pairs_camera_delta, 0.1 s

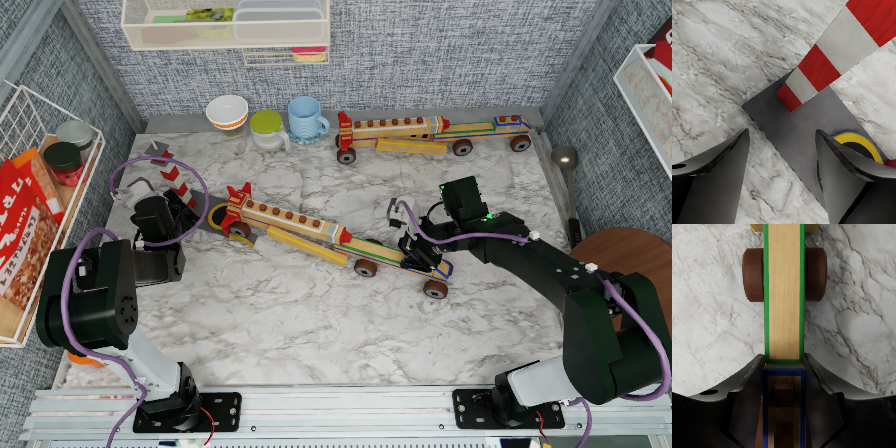R 148 69 873, -67 18 72, 33 -80 51, 32. L -376 -22 977, -32 -51 80, 82 -57 -4, 53. Camera 859, -2 -54 -84

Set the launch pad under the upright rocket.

R: position x=+0 y=+0 z=+0 rotation rx=+0.1 ry=+0.1 rz=+0.0 grip=-32 | L: position x=+2 y=-13 z=+1 rotation rx=+5.1 ry=-0.8 rz=+8.8 grip=+1
